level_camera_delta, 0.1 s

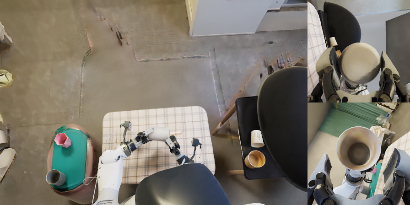R 60 1194 345, -57 -23 79, 11 93 35, 98. L -11 1193 379, 83 -13 54, -9 -99 -10, 76. Camera 1375, -1 91 41, 100 1 0

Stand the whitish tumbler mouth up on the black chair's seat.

R496499505500499500499 L500500500500500500498
